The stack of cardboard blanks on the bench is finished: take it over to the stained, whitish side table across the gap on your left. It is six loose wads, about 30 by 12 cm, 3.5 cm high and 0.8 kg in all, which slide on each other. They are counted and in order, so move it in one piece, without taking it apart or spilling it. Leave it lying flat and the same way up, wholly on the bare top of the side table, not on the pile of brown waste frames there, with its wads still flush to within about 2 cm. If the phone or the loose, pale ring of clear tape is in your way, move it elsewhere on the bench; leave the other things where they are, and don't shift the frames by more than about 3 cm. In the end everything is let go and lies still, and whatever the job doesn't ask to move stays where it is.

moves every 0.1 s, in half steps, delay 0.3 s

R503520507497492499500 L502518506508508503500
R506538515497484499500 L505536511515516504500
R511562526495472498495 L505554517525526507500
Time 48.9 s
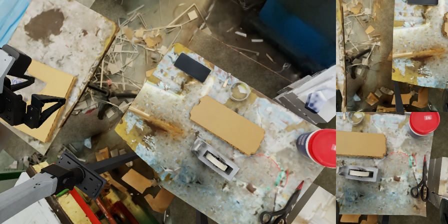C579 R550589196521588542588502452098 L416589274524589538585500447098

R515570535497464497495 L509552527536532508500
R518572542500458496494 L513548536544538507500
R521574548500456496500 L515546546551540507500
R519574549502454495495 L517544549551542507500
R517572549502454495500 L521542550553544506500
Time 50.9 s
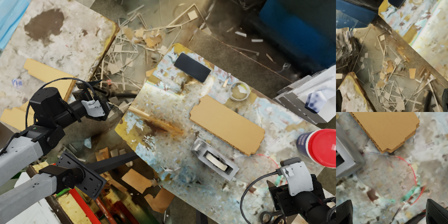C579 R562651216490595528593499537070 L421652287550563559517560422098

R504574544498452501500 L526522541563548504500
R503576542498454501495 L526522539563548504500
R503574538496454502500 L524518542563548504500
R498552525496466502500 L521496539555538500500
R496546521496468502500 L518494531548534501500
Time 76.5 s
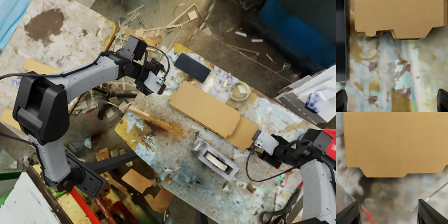C579 R563694237467593516554504584055 L465682304545589496446523419088

R501508497 L511514476478498514500
R501508497 L512514477480498513500
R501506497 L514512477481500512500
R501506497 L516512476481500512500
R501506497 L513510475483500512500
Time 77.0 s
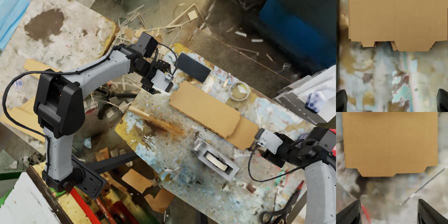C579 R564690239468593519553501584055 L469685303539591486446510416088

R501506497 L506508478486500508500
R501506497 L501506478488500507500
R501506497 L498504481492500506500
R501506497 L503502486493500505500
R501506497 L503502486495500504500
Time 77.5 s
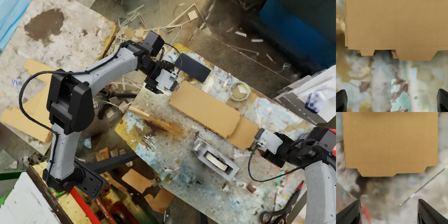C579 R564690239468593519553501584055 L472687302535591480446503416088

R501506497 L503502486495502504500
R501506497 L503502488
R501506497 L503502492
R501506497 L500502496
R501506497
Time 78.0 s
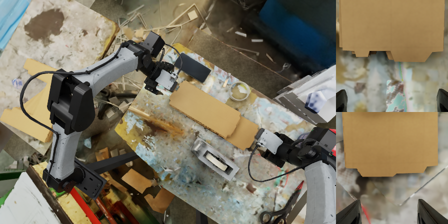C579 R564690239468593519553501584055 L471687301534592479446500416088

R501506497
R501506497
R501504497
R500518500498500496500 L503514501
R499532503495498493500 L506526499
R494544502493498490500 L509540496
R491548504492498491500 L514542496
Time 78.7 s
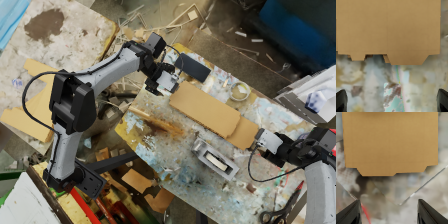C579 R564690239469593518553501585055 L472687300533592477446499416088

R492536506494498492500 L514534498
R493528505495500493500 L515528500
R497522503496502495500 L513524501
R497518503 L512522502
R495516504 L510522502
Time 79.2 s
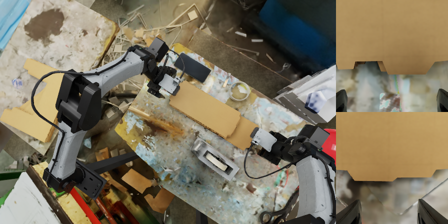C579 R564697239473595515552501586055 L473694298532592476446497416088

R492516506 L510520502
R491514508 L510518502
R491514508 L511514504
R492510508 L511508504
R493506505 L509504505
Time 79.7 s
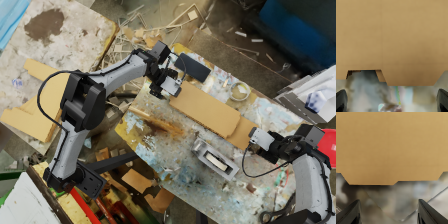C579 R564700239475596513552502585055 L473698298532592476446497416088

R495502504 L509500505
R496500506 L507500506
R496500506 L506500504
R497500503 L506500504
L506500504
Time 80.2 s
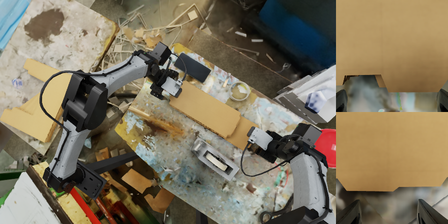C579 R563701239475596513552502585055 L474699298532592476446497416088

L503500503
hold
hold
hold
R494508501
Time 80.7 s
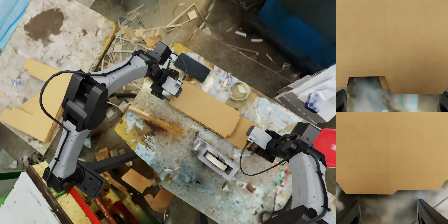C579 R563701240475596513553502585055 L475699298533592477446499416088

R487516501498500501500
R467516510497498503500
R445516515497498508500
R433512520500496511500
R423510524502496514500
R409508532505494517500
R396508541507492521500
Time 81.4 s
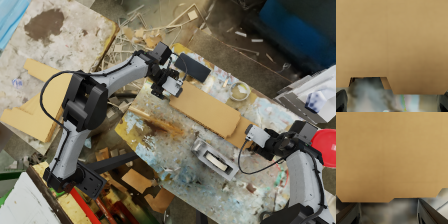C579 R562701241476596513553501585055 L475699298533592478446499416088

R386506544508492523500
R384504543509494527500
R384502543510494528500
R381500547511494530500 L504498494
R371498553512492532500 L508498492
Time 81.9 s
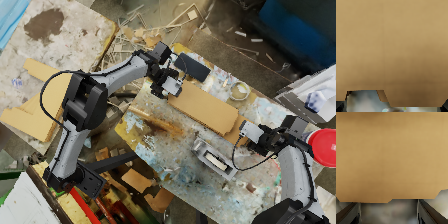C579 R557702245478597513552501586055 L474700299532592478446499416088

R361496557514490533500 L509498492
R357496562514490533500 L509498492
R356494564517490534500 L509498492
R359494563516490532500 L509498492
R361492562516490532500 L508498492
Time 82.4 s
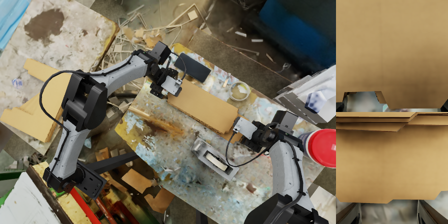C579 R551702249478597512552501585055 L473700299532593479446499416088

R364492563515488530500 L508498492
R364492563515488530500 L506500493
R366490564515488530500 L504500494
R368490563515488530500 L503500497
R361490566517488530500 L504500494
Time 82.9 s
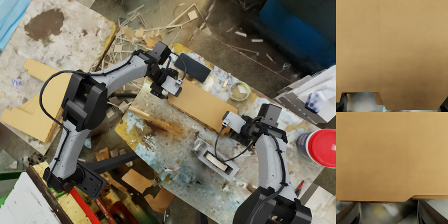C579 R541701255477596513553501585055 L474699299532592478447499416088

R365490565520486531500 L504500494
R366490564521486533500 L506500493
R367490561521486534500 L508500492
R367490561521484534500 L509500492
R369490561523484534500 L509500490
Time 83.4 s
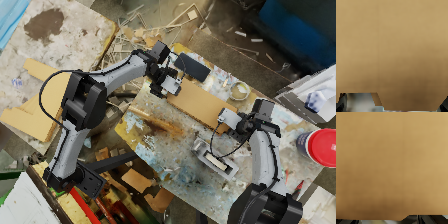C579 R539702256479597511554502584055 L473700300532592479447499415088

R369490561523484534500 L509498492
R369490561524484535500 L509500490
R369490561524484535500 L509498490
R369490561524484535500 L509500490
R369490561524484535500 L509498490
R369490561524484535500 L509498492
R369490561524484535500 L509500490
R369490561524484535500 L509498490
R500500500500500500500 L509498490
L510498489
R493500503 L509500490
R490500507 L509498490
R490500507 L509498490
R499496498505498507500 L497490499
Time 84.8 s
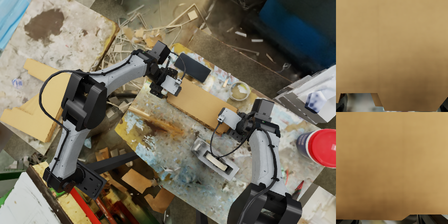C579 R539702257480597510554502584055 L473700300532592479447499415088

R508494492509500511500 L483482507
R509486485510500513500 L466470512504502494500
R512480477510500513500 L448458516509502490500
R511474480506498508500 L428442520522502484500
R510468478502498506500 L420422537539500479500
R507472486 L420410558554500474500
R508478492 L424408581564498472500
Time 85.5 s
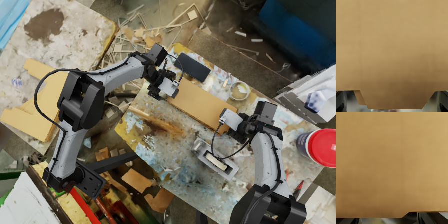C579 R539702256475596515554501584055 L470700296534591476446499416088

R508484499 L422416597571494474500
R510488502 L417428595570492476500
R512488502 L417438586570492476500
R510492498 L418442583571492478500
R509498490 L420444582571492478500
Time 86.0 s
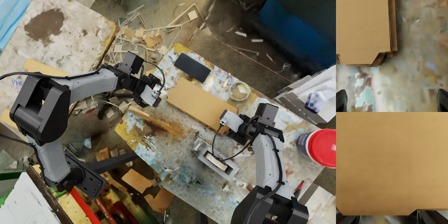C579 R539701256474595515554501584055 L458689291550586490445523420088

R508498488 L423444583573490477500
R508498488 L424448583573490477500
R508498488 L425452578573490477500
R504498489 L427454577573488477500
R503498492 L428458575571488478500
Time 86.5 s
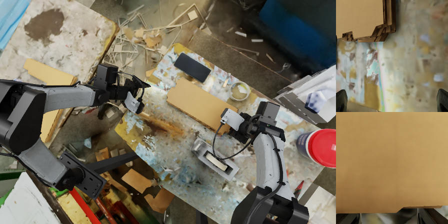C579 R540700257475595517554500584055 L447685292565575511452552429088

R505500496 L440468569558488488500
R501500497 L441478560551486491500
L443480555547486493500
L437484551544482492500
L439488550537482495500
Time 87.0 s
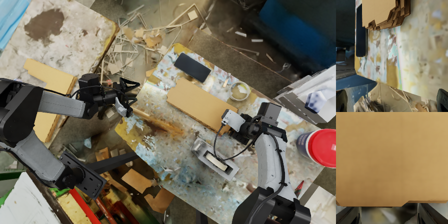C579 R540700256473595515553501585055 L439681294577556530464578448088

L443486550534482498504
L446482552534482498500
L442488547532480499500
L438494542530478498500
L441494540526478500500
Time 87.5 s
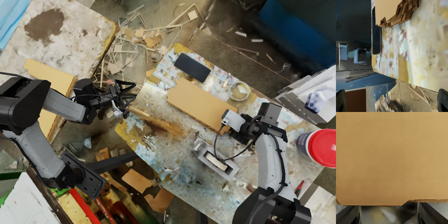C579 R540700256473595515553501585055 L436680295583542536471588462090

L447490544520478502500
L453488547518478505500
L454492546514476507500
L454496544510476509500
L454500544508474508500
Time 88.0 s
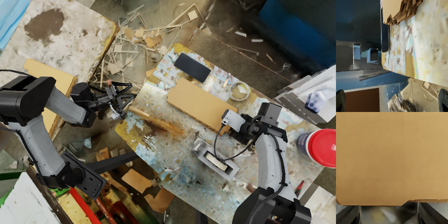C579 R540700256473595515553501585055 L434680295586534539476593471091

L457504538506476508500
L471504530503482507500
L483506521501486506500
L490506513500492504500
L493504509499494503500
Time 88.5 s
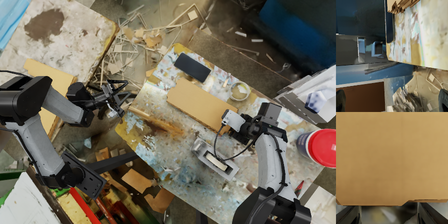C579 R540700256473595515553501585055 L430678298583532545477594475091

L496500506
hold
hold
hold
hold
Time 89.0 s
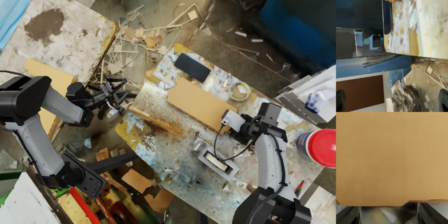C579 R540700256473595515553501585055 L428679300580534550476594474091

hold
R502510495497502497500
R503520488494502496500
R495520493495502498500
R486520497
R470514511496500502500 L502496499
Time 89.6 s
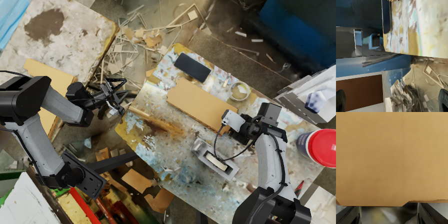C579 R540700256473595515553501585055 L428680300580535550476593473091

R453508522500500504500 L502496499
R439502531503496507500
R433500537507496510500
R420496547510494513500
R403494559511490515500
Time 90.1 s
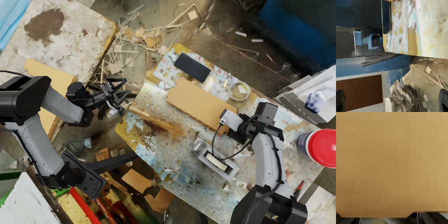C579 R538701256473595515554502584055 L428680300580535550476593473091

R397492564511488515500
R398492566511488515500
R401490562509488516500
R405492558509488516500
R407490557508490514500
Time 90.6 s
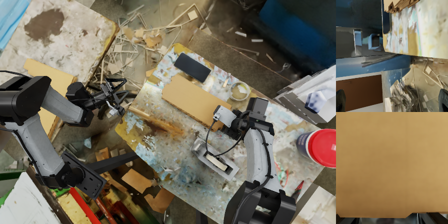C579 R532701261473595515553501585055 L428680300580535550476593473091

R407490553506490513500
R403490553506490513500
R403490553506490513500
R403488548507492512500
R404488546507492512500
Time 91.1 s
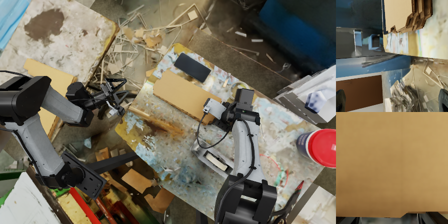C579 R523701269471595515550501587055 L428680300580535549476593473091

R410488539505494511500
R414488539507494510500
R421490534507494510500
R428490531507494510500
R456496519502498506500
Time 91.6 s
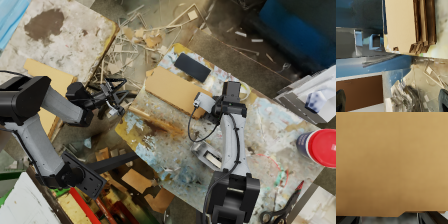C579 R514701275471594515548501588055 L428679300580534549476593473091

R477502508499500503500
R489506500497500499500
R497508497497502497500
R497508499
R506506498496502495500
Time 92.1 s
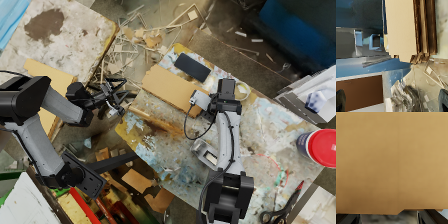C579 R511700277471594515549501587055 L428679300580534549476593473091

R511506495496502495500
R515506494496502495500
R521504493497502493500
R523502492497502493500
R524502490497502493500
R524500490495502493500
R519498494498500494500
R516494497499500494500
